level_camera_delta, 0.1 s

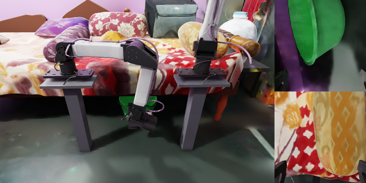R 314 8 913, -1 89 45, 100 1 -1, 90. L -16 576 727, 0 50 87, 1 87 -50, 88. Camera 729, 0 51 86, 100 0 0

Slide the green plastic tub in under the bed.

done
